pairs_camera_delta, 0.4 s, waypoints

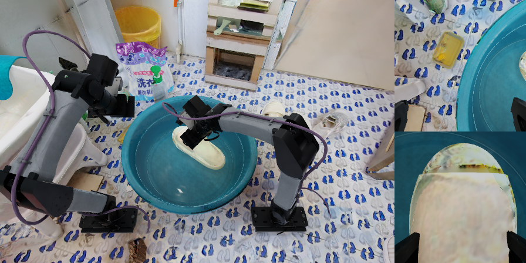R -24 23 874, -35 29 89, 63 -63 45, 70. L -268 -67 723, -3 15 99, 100 -2 3, 90. Camera 855, 1 -57 -82

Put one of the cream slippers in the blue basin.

R: position x=-4 y=+16 z=+21 rotation rx=+0.0 ry=-0.3 rz=-0.1 grip=-41
